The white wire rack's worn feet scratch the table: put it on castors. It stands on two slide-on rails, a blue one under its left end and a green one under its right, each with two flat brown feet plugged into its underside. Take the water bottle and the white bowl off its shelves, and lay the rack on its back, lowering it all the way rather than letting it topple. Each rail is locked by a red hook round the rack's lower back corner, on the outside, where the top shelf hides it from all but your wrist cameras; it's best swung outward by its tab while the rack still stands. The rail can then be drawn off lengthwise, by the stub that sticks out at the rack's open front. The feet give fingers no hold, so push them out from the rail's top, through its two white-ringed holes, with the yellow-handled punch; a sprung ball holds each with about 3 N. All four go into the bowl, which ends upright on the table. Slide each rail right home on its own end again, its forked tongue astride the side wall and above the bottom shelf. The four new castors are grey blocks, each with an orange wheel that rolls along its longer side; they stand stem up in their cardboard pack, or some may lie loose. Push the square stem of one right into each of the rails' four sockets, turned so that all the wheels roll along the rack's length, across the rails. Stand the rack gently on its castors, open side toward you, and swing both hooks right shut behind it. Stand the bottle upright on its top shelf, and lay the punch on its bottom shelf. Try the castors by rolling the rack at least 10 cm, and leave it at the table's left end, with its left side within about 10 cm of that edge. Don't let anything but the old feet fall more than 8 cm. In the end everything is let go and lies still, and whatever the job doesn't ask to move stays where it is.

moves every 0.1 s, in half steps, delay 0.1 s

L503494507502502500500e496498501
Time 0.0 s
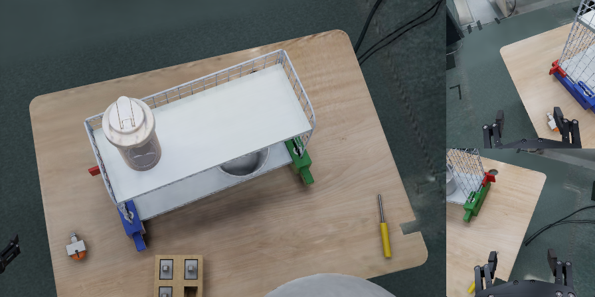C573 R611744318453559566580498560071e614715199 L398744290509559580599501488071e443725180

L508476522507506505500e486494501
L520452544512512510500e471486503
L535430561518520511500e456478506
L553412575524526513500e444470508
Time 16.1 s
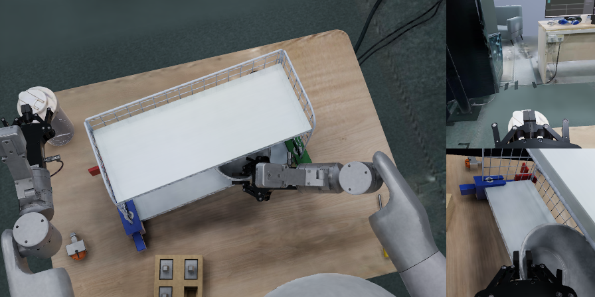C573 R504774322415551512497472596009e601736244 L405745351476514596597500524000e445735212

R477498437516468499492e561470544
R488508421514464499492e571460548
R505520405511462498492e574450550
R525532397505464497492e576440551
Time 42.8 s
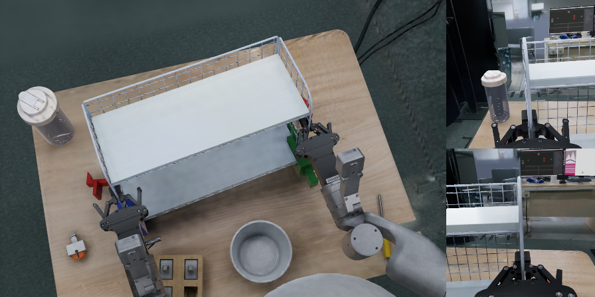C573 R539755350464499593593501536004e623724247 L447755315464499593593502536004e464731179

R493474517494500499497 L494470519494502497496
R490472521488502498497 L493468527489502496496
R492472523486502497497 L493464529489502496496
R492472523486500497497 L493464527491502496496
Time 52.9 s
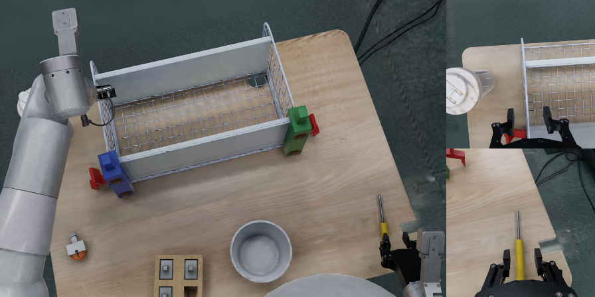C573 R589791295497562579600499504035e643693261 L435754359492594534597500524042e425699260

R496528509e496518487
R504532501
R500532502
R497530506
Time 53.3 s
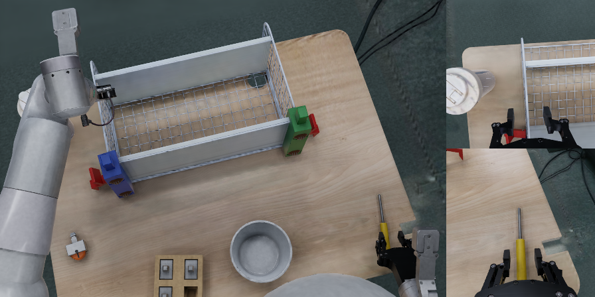C573 R588796296496562579600500505035e641696260 L435754359492594534597500524042e425699260

R497530508
R497528508
R497528508
R499518506502500500466
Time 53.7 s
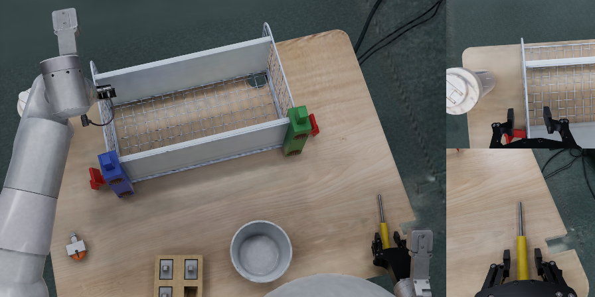C573 R588802297496562578600500505035e639700260 L435754359492594534597500524042e425699260

R499506504502500500466
R500500502500500500478
R500500502500500500487
R500500502500500500487
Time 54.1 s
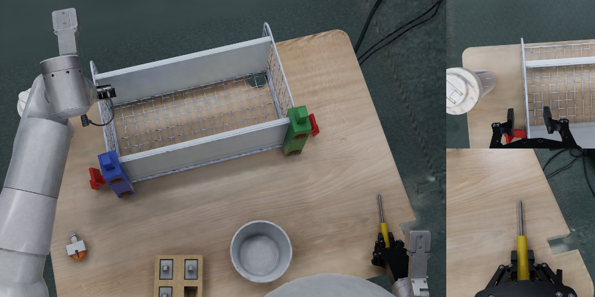C573 R587804298496562579600500505015e639702260 L435754359492594534597500524042e425699260

R500500502500500500487
R502470502
R502442502
R506426503e528446491
R504426503e526444489
R507430497
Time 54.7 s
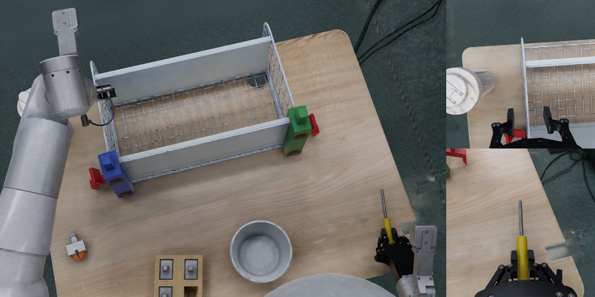C573 R587792298495561579600501505015e642694260 L435754359492594534597500524042e425699260

R507430497
R506456501
R506486501
hold
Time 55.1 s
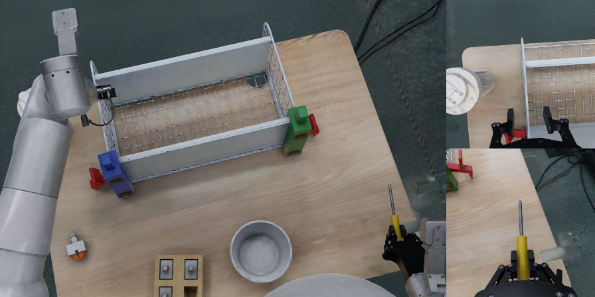C573 R587782298496562579600501505015e646686259 L435754359492594534597500524042e425699260

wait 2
L504500503e502498502
L511500508502502498500e503498505
L525496517505504497500e505496507
L538494527509506498500e508494512
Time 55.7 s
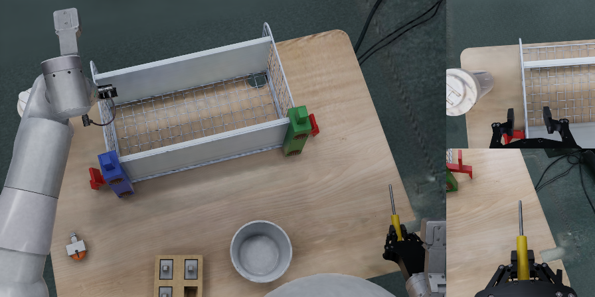C573 R587782298496562579600501505015e646686259 L436754360493593535597499523042e425699261

L550492536511510496500e510492514
L560490539513512494500e511490516
L569486545515514495500e511490516
L579484547518518493500e513488519
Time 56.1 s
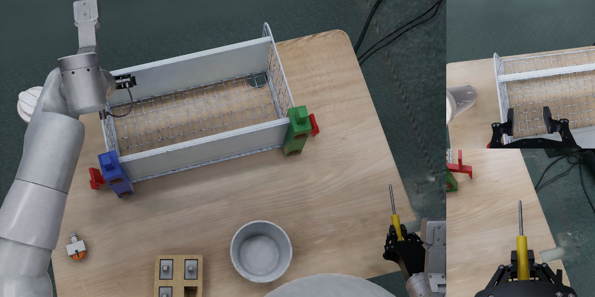C573 R587782298496562579600501505015e646686259 L447753367499590543598493516042e427697263

L591480549521522494500e515486519
L595476548521524494500e515486519
L607474546521530494500e518484522
L612472541523534494500e518482522
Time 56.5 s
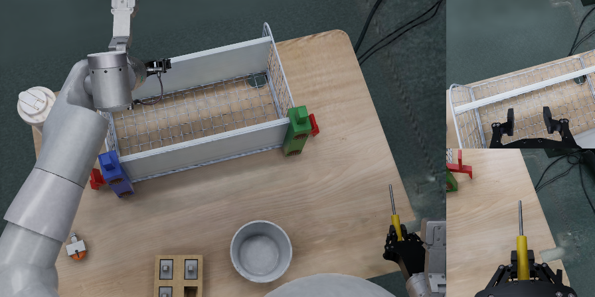C573 R587782298496562579600501505015e646686259 L463750376510584554599487501042e429695266

L617472530523538494500e516482521
L621472518523542496500e517480519
L623474506521544498500e520480522
L623478492518548499500e520480522
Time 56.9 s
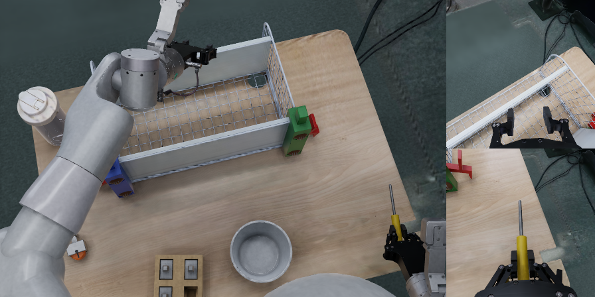C573 R587782298496562579600500505015e646686259 L490743382532571562594485468042e433691271

L620482479518550501500e521480520
L612490466516550503500e519478518
L604498452511552504500e519478518
L592504442509552508500e519480516
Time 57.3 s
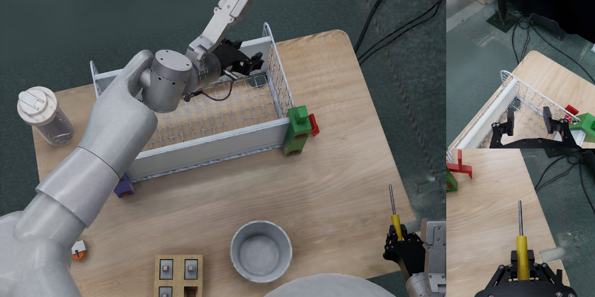C573 R587782298496562579600500505015e646686259 L514741377554564554576491435042e437687275

L577510437506550509500e518482515
L563516434502546509500e518482513
L548518436502542509500e516482513
L535520441502538511500e514484511
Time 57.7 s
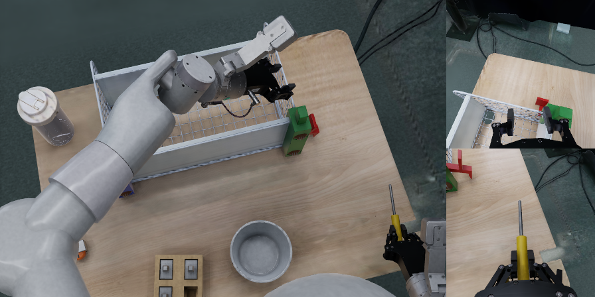C573 R587782298496562579600500505015e646686259 L528743365566566537552496415042e440684277

L524518445500534510500e513488508
L519514455499526508500e511490506
L510512469499518506500e507492505
L505506483499512504500e506494503
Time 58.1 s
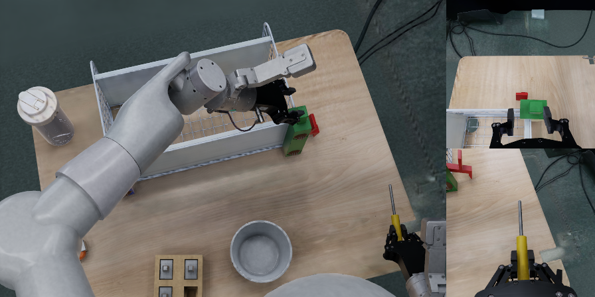C573 R587782298496562579600500505015e646686259 L534747352569570519529499404042e442682279

L501502494e504498503
hold
hold
hold
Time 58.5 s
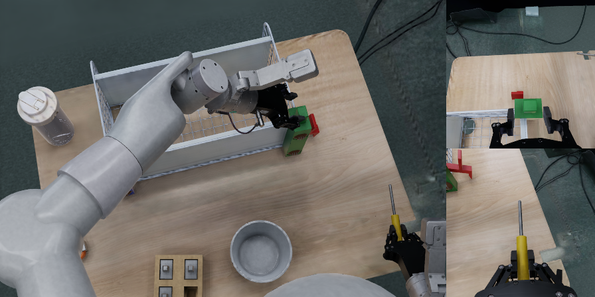C573 R587782298496562579600500505015e646686259 L534748351568571517525499403042e443682279

hold
L516526501
L528552503
L535570498500500502500
L520546500
L509518498500500500460
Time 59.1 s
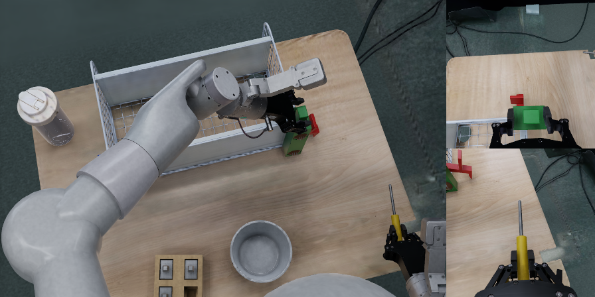C573 R587782298496562579600500505015e646686259 L539757351568571517525499403042e448686280

L498502502502500500460
L498500502500500500470
L498500502500500500478
L498500502500498500478
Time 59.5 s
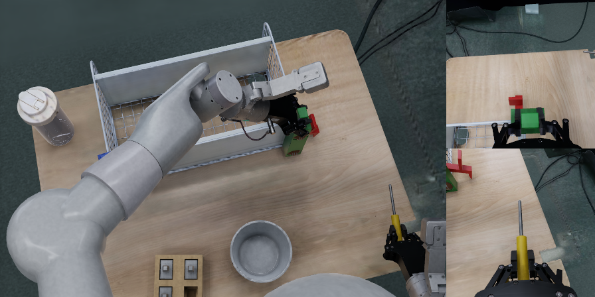C573 R587782298496562579600500505015e646686259 L540758351568571517524500403022e449686280

L498500502500498500478
L498480502
L498456502
L499432506
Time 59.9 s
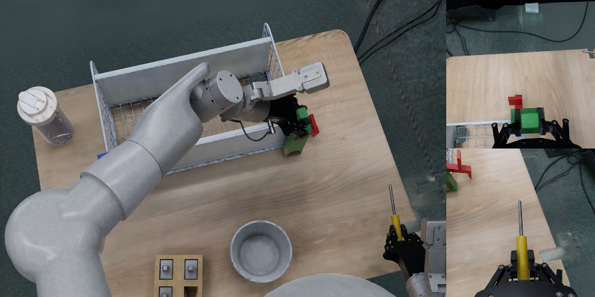C573 R587782298496562579600500505015e646686259 L540756351568572517525499403022e448685280

L501422506
L501418504
L501418504
L508426479
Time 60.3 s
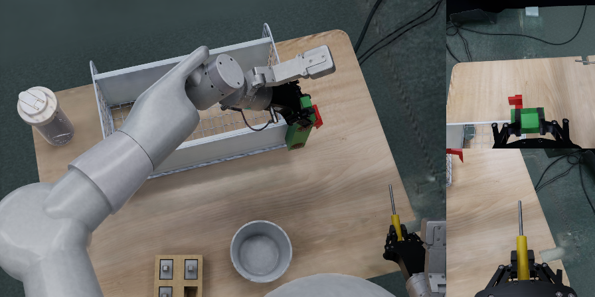C573 R587782298496562579600500505015e646686259 L540742351567572517525499403022e445679280

L515434454
L522434427
L524428413
L516452444
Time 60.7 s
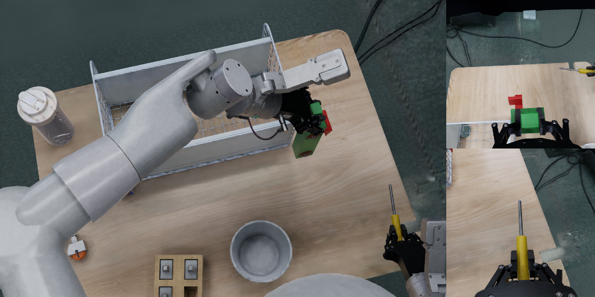C573 R587782298496562579600500505015e646686259 L542731342567572517526499403022e439674279

L505480485
L497494506
L499494504
L499494504
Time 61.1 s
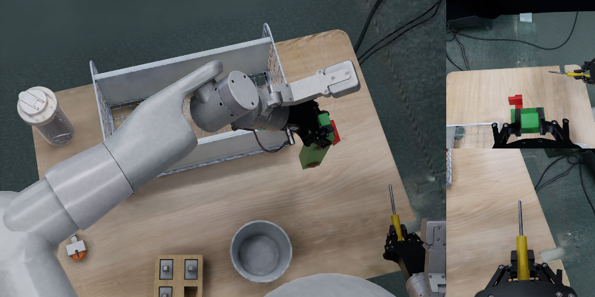C573 R587782298496562579600500505015e646686259 L544726335568572517525499403022e436673277

L499494504
L500494502
L500496502
L500494502
L499494504
L499494504
L500494502
L500494502
L500494502
L500494502
L500494502
L500494502
L502496502
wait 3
L500500502502502498490e498502500
L495500503507504495490e491506494
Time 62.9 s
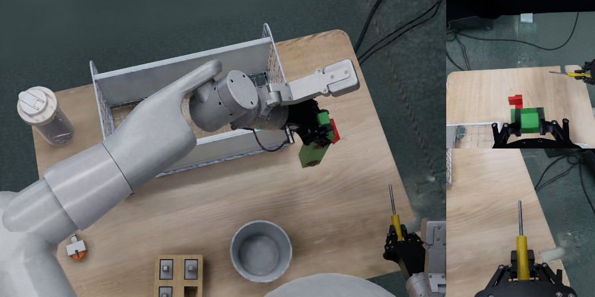C573 R587782298496562579600500505015e646686259 L544725335568571517525500403022e436674277

L489504502512506492490e480516486
L484508497516510489490e471524480
L481510490519516487490e464528473
L475512481523518486490e459532466
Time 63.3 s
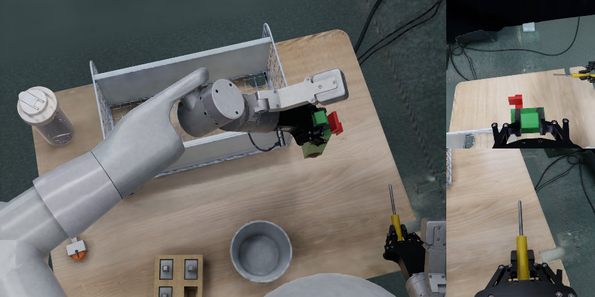C573 R587782298496562579600500505015e646686259 L542725336574564520519509402022e431677274

L471516470525522484490e455536459
L466522451527528487490e454536453
L463528436528530489490e453534447
L460534421526534493490e456532443
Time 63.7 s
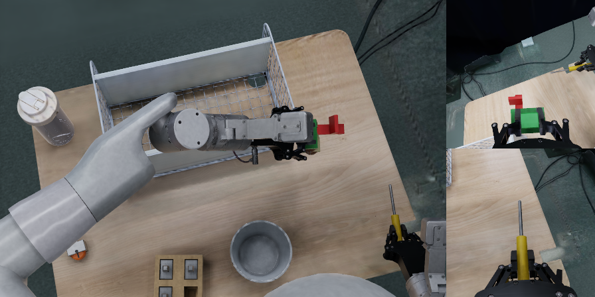C573 R587782298496562579600500505015e646686259 L536728329583552518503528404022e423683265

L458540407525536494490e458530441
L457542401523536496490e460526440
L456544396521536498490e466520443
L456542398518534499490e469516446
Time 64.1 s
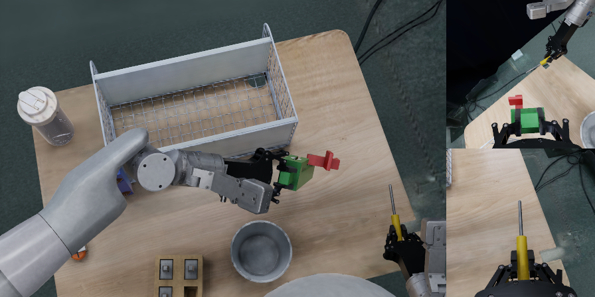C573 R587782298496562579600500505015e646686259 L528735310588547504479547414022e414688254

L458542405514532503490e475512451
L466536419512526502490e481508460
L475524438508520501490e487504471
L483516460504512501490e491502482
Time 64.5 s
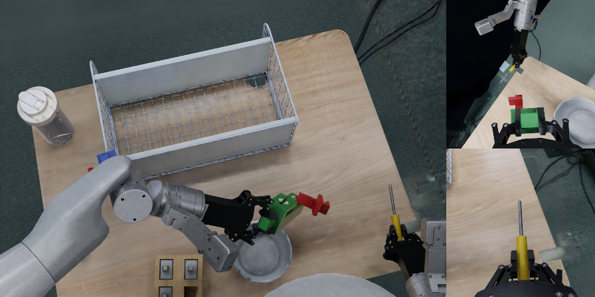C573 R587782298496562579600500505015e646686259 L520743293587549490461555426022e410691245

L495506483e498502491
L499502494
hold
hold
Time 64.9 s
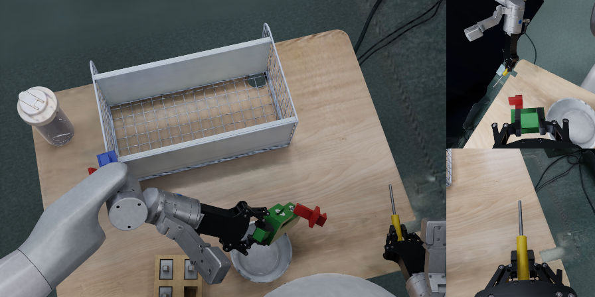C573 R587782298496562579600500505015e646686259 L518744289586549488458556428022e409691243

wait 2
R494496509504498503490e500500502
R477482534513490504490e499498506
R453464569525478509490e498496510
R431444597534466512490e497494516
R418420613546458513490e496492522
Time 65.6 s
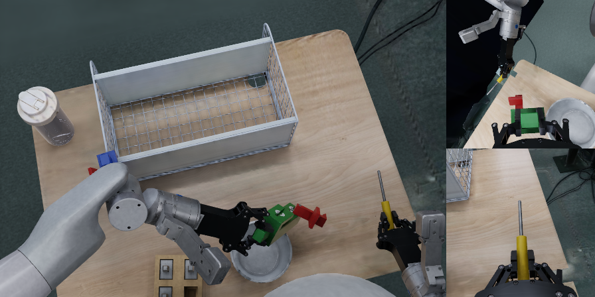C573 R580777307483551584598504517015e645685261 L518744289586549488458556428022e409691243

R408398615555450510490e494490523
R398386603558442505490e493488525
R399378585561436499490e495484528
R407382564563432491490e495480526
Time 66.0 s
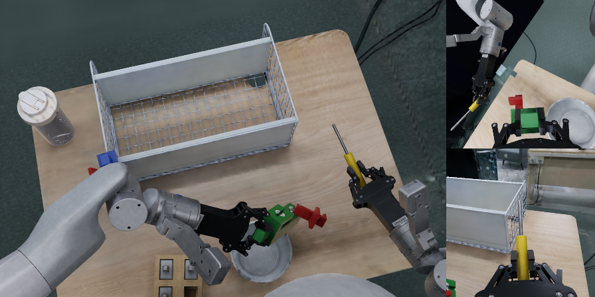C573 R560757326446517583583496555015e644683265 L518744289586549488458556428022e409691243

R420394546564432483490e495478526
R440414530562434475490e494478523
R460438521559438468490e496476520
R482458521554446463490e497476518
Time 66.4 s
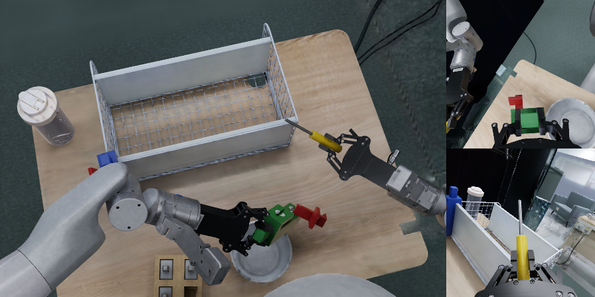C573 R545740331415499553549462579015e643680269 L518744289586549488458556428022e409691243

R502480521548454458490e497474514
R520490526544462457490e498476510
R530496534538470460490e499480508
R534498535528478467490e499484506
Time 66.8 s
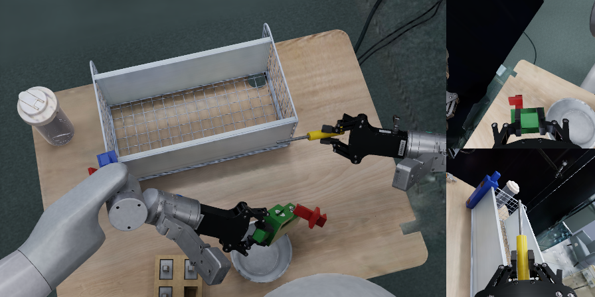C573 R544737333403514520504428570015e643675272 L518744289586549488458556428022e409691243

R529500528521486475490e499488504
R519498518513492486490e500492502
R506496509505498495490e500496502
R501498504
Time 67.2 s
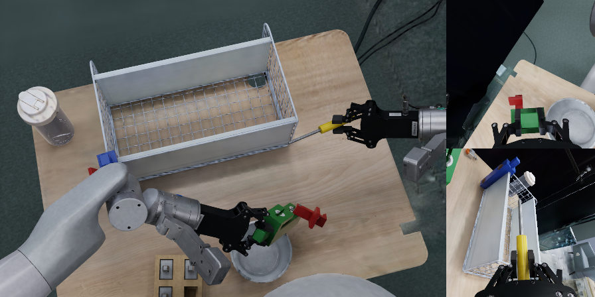C573 R550738338405530512482420557015e643672273 L518744289586549488458556428022e409691243

hold
hold
hold
R489498492503494496490e497498504
R467492472508478487490e494494511
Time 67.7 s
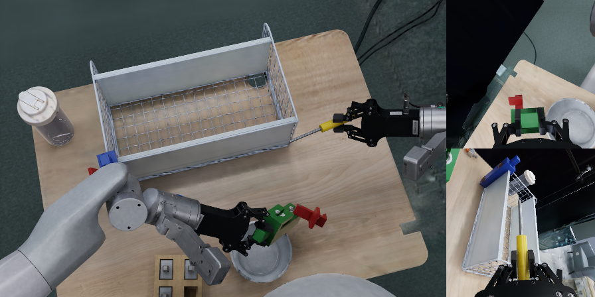C573 R550738338406531512480420556015e642672273 L518744289586549488458556428022e409691243

R442484451516460477490e490488521
R432476441526450468490e485480528
R441476442536446460490e484472530
R464476455541448457490e483466527
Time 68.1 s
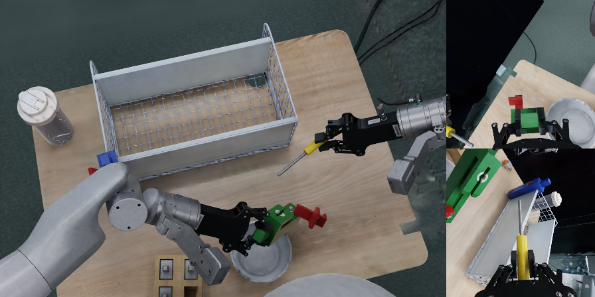C573 R541737328414550491450421536015e641669277 L518744289586549488458556428022e409691243

R482476474542456459490e484464523
R496478491537466464490e487468518
R498482500524480478490e492478511
R496488501512492492490e497490504
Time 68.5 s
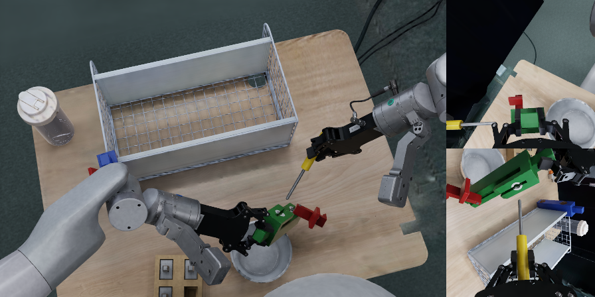C573 R539735322435575486424435499015e638663281 L518744289586549488458556428022e409691243

R498496500
hold
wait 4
R496506491
R489512482
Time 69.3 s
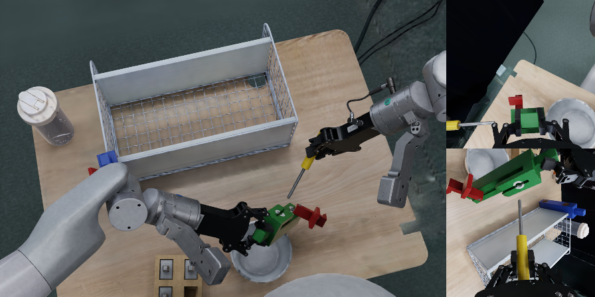C573 R538734322438577487423437496015e638662281 L518744289586549488458556428022e409691243

R487516473
R489518474500500500490
R490518476
R490518476
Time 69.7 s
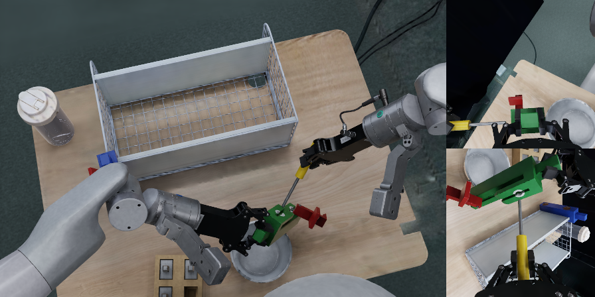C573 R536737318438577488423437495015e638663281 L518744289586549488458556428022e409691243

R493514480
R491514480
R489516480
R488518475
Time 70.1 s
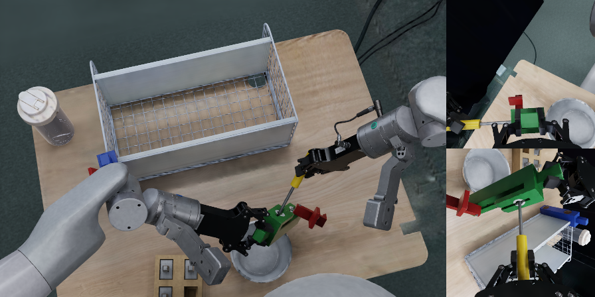C573 R534739315438577488423437495015e638664281 L518744289586549488458556428022e409691243

R489518474
R489520474
R489520474
R489520474
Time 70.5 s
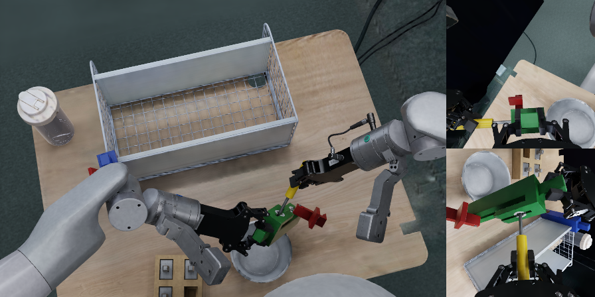C573 R531743311438577488423437495015e638664281 L518744289586549488458556428022e409691243

R488518475
R493512482
R496506489
R511484518
